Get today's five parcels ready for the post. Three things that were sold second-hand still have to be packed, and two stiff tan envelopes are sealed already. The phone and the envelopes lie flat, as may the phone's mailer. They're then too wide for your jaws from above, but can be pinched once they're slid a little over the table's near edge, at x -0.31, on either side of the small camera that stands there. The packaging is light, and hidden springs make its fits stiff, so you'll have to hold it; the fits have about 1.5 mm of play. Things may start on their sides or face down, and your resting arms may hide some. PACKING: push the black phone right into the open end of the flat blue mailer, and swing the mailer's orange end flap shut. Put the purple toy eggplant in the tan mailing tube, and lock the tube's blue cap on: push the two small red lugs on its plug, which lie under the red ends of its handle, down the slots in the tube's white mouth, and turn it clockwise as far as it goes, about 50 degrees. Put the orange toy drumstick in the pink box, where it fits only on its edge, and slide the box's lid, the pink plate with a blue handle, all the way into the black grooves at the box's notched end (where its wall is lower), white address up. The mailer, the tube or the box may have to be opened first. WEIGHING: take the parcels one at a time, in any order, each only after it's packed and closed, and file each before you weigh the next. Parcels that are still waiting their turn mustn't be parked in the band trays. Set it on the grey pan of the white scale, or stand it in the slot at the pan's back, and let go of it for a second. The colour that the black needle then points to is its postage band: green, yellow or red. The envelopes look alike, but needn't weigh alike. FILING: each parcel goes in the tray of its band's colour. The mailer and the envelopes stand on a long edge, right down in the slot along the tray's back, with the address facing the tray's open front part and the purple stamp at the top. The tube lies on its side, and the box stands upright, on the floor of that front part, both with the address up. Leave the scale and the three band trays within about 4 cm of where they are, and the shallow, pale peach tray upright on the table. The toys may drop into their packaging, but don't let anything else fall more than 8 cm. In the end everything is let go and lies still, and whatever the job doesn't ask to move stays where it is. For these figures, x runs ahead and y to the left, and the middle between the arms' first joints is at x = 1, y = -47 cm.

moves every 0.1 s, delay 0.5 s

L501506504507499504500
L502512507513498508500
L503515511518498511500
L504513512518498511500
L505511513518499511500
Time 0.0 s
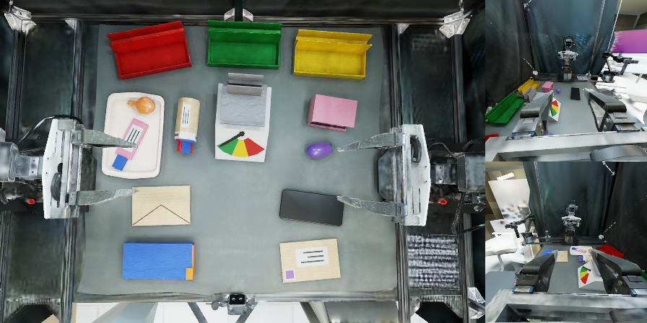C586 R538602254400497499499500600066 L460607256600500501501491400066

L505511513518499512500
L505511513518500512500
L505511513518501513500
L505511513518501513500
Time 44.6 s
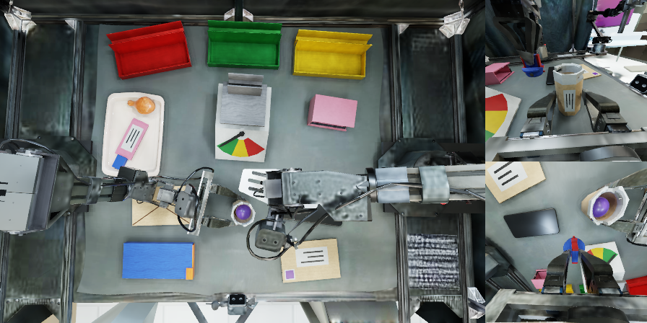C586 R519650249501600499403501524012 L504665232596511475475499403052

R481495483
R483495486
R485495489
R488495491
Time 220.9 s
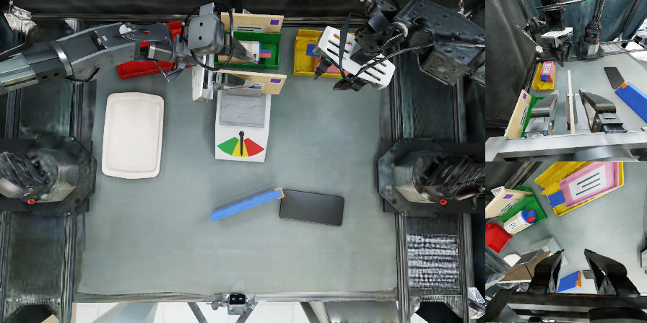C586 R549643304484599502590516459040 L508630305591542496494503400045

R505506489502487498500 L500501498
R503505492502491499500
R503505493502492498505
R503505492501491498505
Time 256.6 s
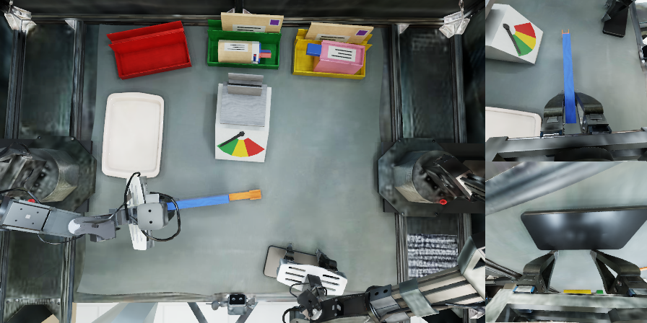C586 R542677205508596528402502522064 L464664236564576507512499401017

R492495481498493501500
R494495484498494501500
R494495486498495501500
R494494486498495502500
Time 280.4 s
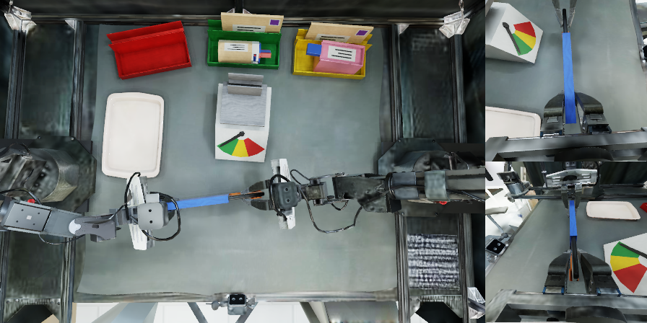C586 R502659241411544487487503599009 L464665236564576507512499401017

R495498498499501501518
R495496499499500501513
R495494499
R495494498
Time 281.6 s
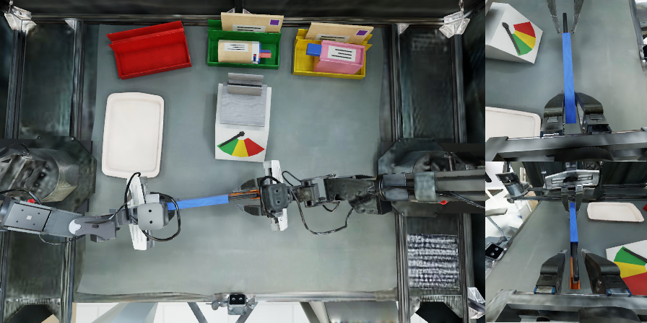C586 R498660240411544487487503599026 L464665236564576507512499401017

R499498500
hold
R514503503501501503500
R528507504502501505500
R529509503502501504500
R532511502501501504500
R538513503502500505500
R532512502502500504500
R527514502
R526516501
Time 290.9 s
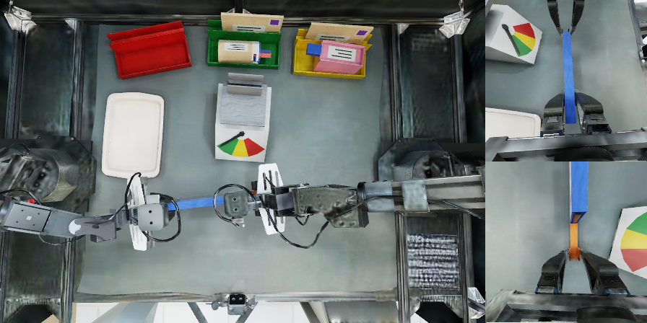C586 R509671241465594496489500599023 L464665236564576507511500401017

R478492497499500506500
R481494498499500505500
R486495498499500504500
R488496499499501503500
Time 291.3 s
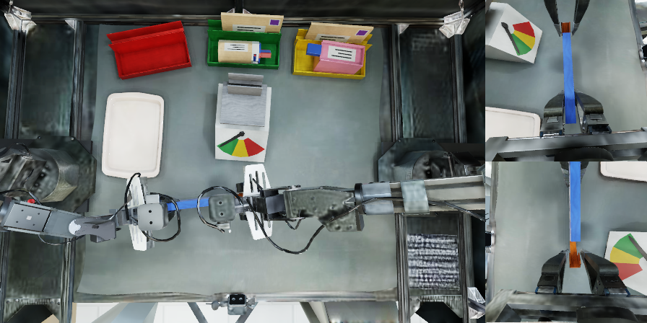C586 R499663240456590495489500599023 L464665236564576507512499401017

R489497498499500503514
R487495498500500503500
R487496498499500503494
R488496499500500503487
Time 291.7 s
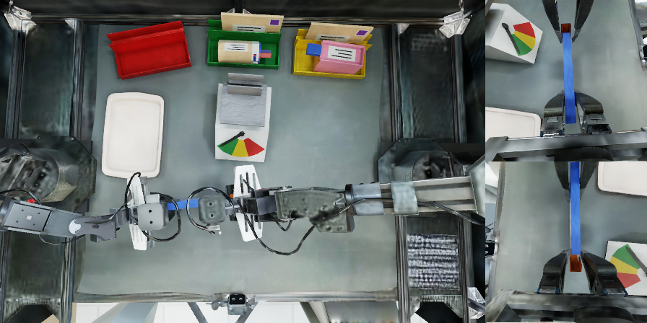C586 R493662239452588495489500599019 L464665236564576507512500401017

R491495499500500502492
R494494499
R495494499
R496494499
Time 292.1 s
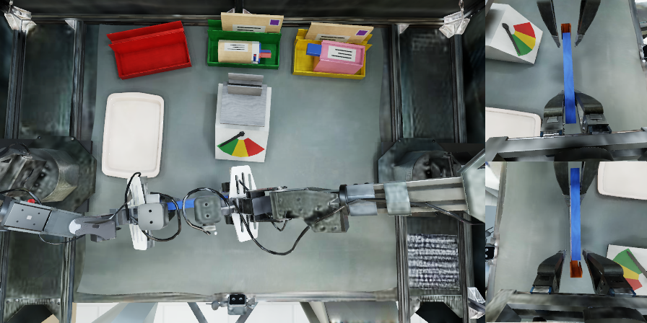C586 R490662239451587494489500599029 L464665236564576507512500401017

R496494499
R497496499
R498497500
hold
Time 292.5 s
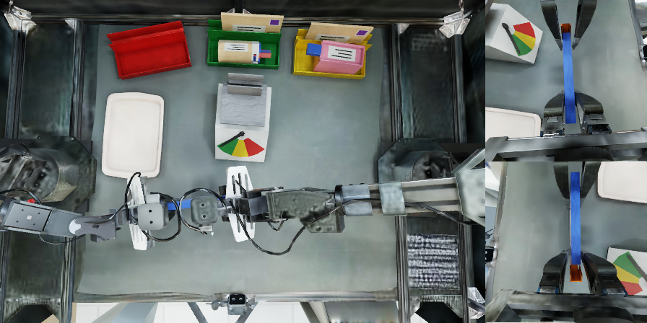C586 R489662239450586494488500599019 L464665236564576507512500401017

R499499499
hold
R500499499499500501519
R500500499500500500519
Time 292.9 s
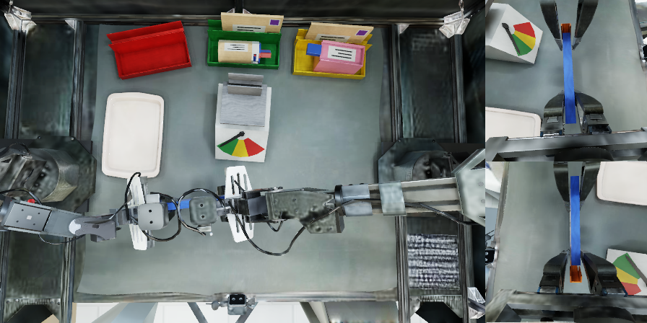C586 R488661239449586494488499599019 L464665236564576507512500401017

R500499501500500500510
hold
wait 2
R511499502500500503500
R522500504499500506500
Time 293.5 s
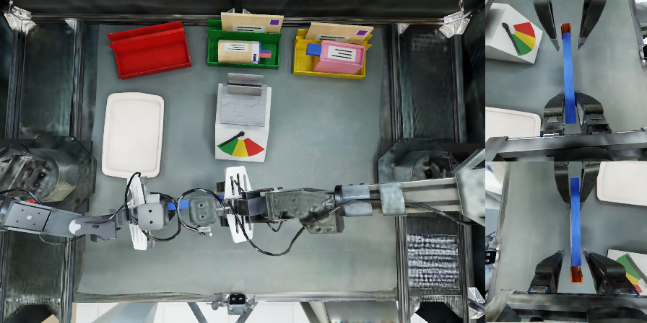C586 R488661238449586494489500599037 L464665236564576507512500401017

R528496505499500509500
R528495505499501509500
R521497503499501506500
R511499502
R505501502
R503501503500501500476
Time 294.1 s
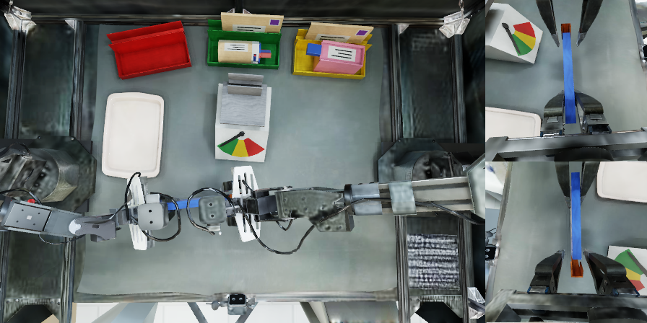C586 R492661239445583493488500599038 L464665236564576507512500401017

R503500502500500500476
R504501501500500500487
R503501500500500499492
R502501502500500499492
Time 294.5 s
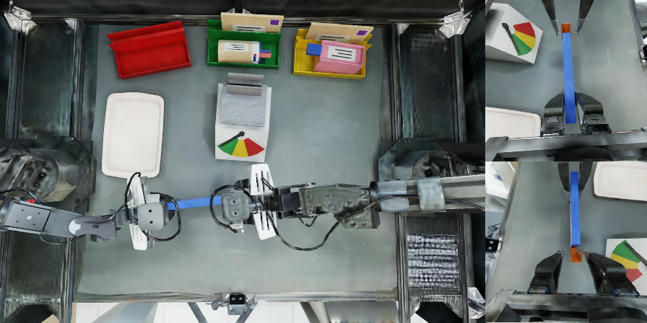C586 R497660239440579493488500599038 L464665236564576507512500401017

R502501501500500499492
R495499500500500496490
R490498499501500493490
R488499499501500494490
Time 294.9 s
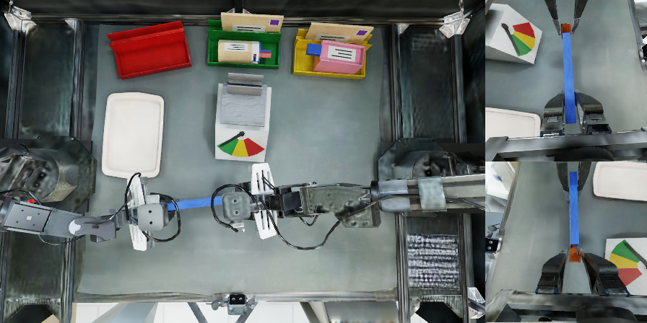C586 R498660240439579493489500599023 L464665236564576507511500401017

R486501499501500495490
R484500498500500497490
R483499499500500498490
R483500498
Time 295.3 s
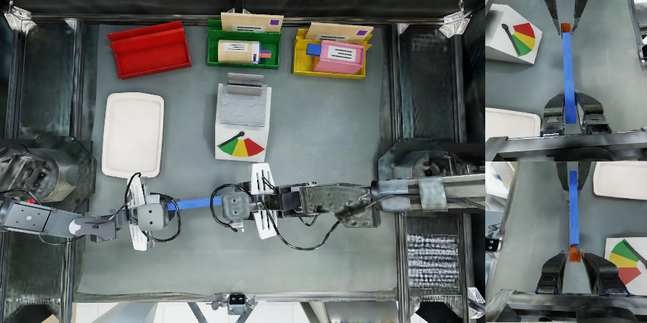C586 R498660240442581493489501599023 L465664236564576507511500401017

R482499499500500500490
R482499498500500499490
R485499499
R487499499
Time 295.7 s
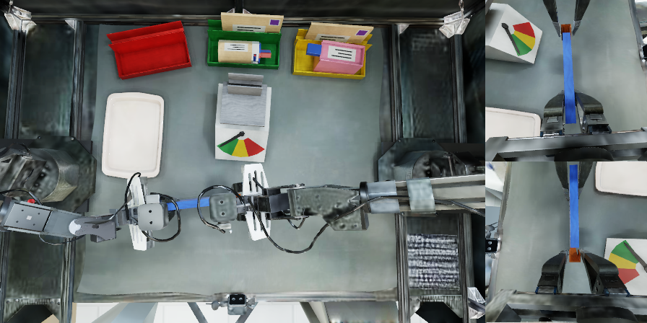C586 R496660240448585494489501599023 L464665236564576507512500401017

R490499499
R491500499
R491499500
R491499499
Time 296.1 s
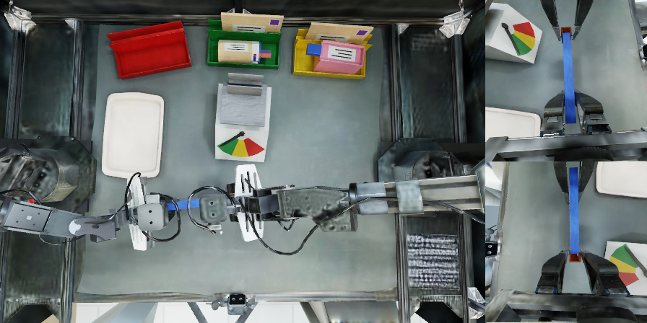C586 R493660239451587494489501599023 L464665236564576507511500401017

R492499499
R494499499
R497499499
hold
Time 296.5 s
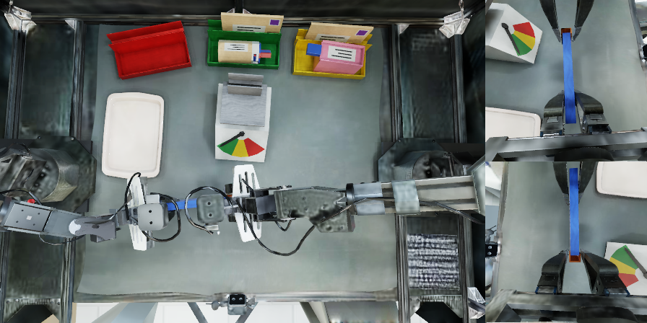C586 R492660239451587494489501599023 L464665236564576507511500401017

hold
hold
R499498501500500500520
R500500500500500500520
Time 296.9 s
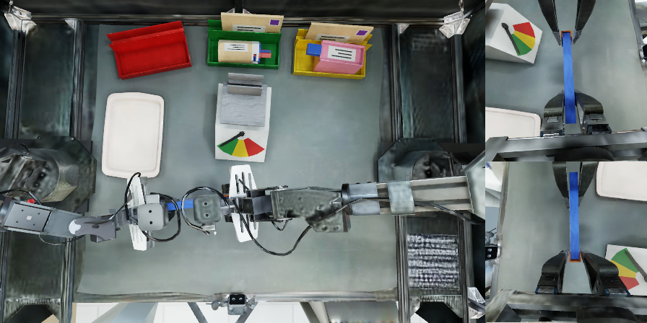C586 R491660239451587494489501599023 L464665236564576507512500401017

R501500501500500500513
R504502501
R504503501
R504502501
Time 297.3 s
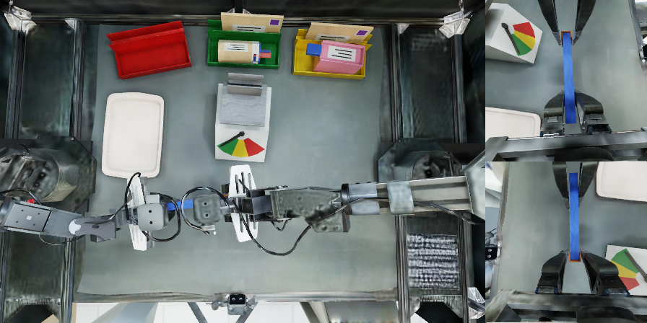C586 R490660239450586494489501599025 L464665236564576507512500401017

R504503500
R517497502
R530490504
R530483503
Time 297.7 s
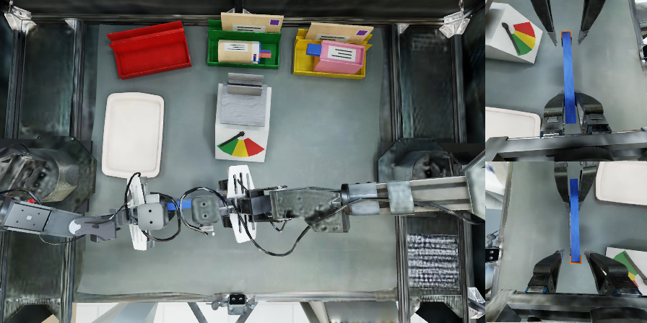C586 R489659239449586493489501599041 L464665236564576507512499401017

R531482508500504501500 L501490501
R533483511500506502500 L501480501
R536483514501507503500 L502472500
R523488509501504503500 L504476499498498498490
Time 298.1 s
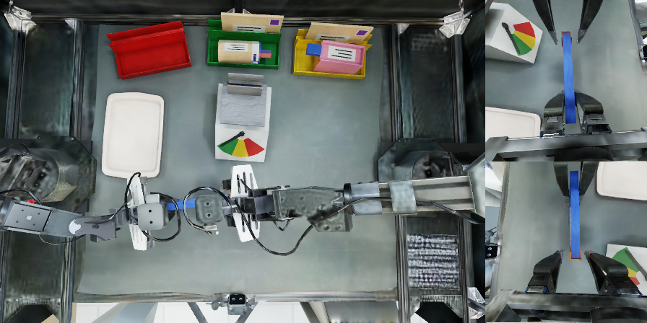C586 R493660239450587494489501599041 L464665236564576507512499401017

R523489511501505502500 L508475507498498498490
R528488514500508503500 L512470516
R534485517500509503500 L515463521498499497490
R523489513501506502500 L512471514497498497490
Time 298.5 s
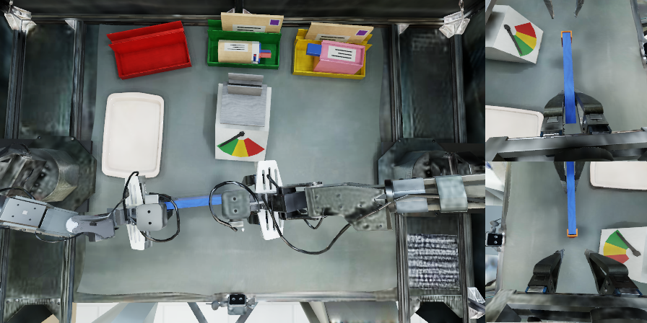C586 R504654242449586496493501600041 L463662237563578508510502401017

R523491513501506502500 L513473515497499497490
R529491514501507501500 L515471519497501497490
R534488516501508502500 L518465526497501496490
R525492513500507501500 L515472519497499496490
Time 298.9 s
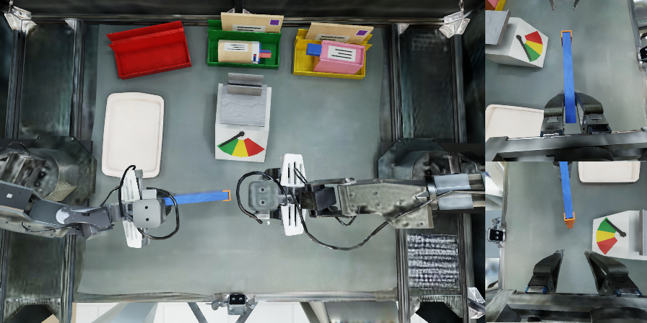C586 R514649246446584500501500600041 L464655241562578509510503401017

R525494514500507501500 L516472519497499497490
R529493515501508501500 L517470521497502497490
R533490517501509502500 L519467528497501496490
R524493512501506501500 L516473521497499496490
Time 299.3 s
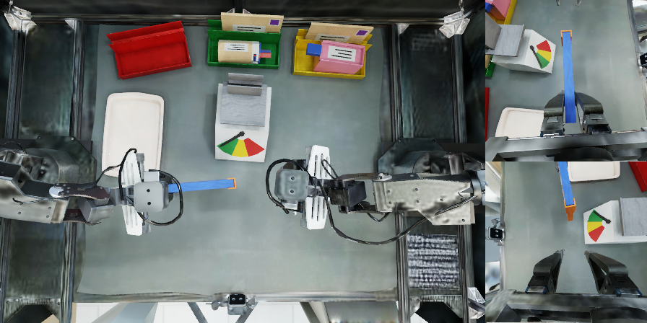C586 R523645250444582505509500600041 L467648249561579507508503400017

R525494513501506500500 L517475520497500496490
R529494515501508500500 L519475523498502497490
R533491517500510501500 L521472531498501497490
R524495513500507500500 L517477523498500497490
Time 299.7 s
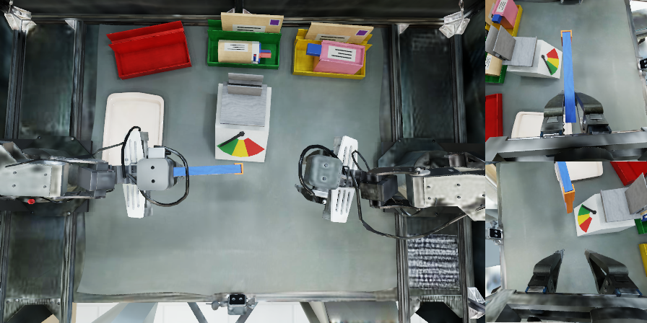C586 R533640255442581510518501598041 L471641257562579505506502400017

R512501508500504499500 L517478523498500497490
R504505504 L520476525499502497490
R501506502 L522473532499502497490
R501507501 L517478525499500497490
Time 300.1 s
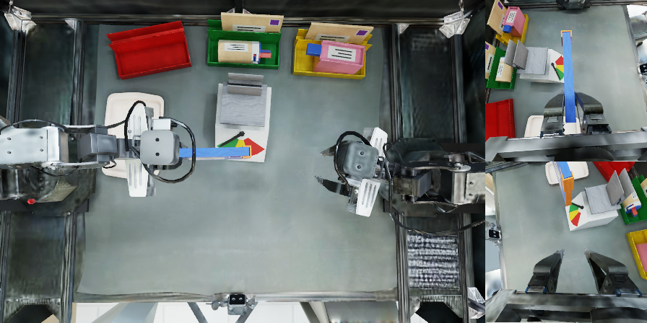C586 R543636259440579515526501597041 L475634266562578502503501400017

R500506502 L517479525499501496490
R500506502 L521477526499502496490
R500505501 L523475534499502496490
R500504500 L518480525499501497490
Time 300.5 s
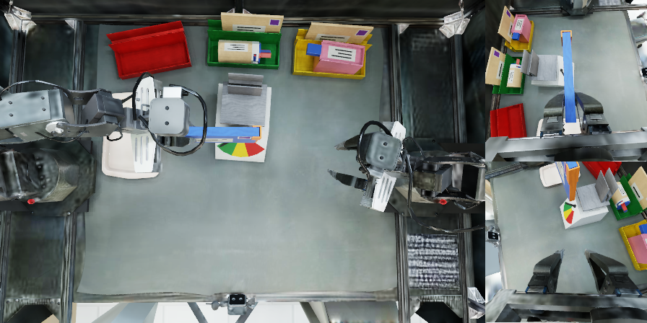C586 R548634262439578518530502596041 L479629275562578500500500400017

R500502500 L518481524499501497490
L520481524499502496490
L520480525499502496490
L517482522500501496490
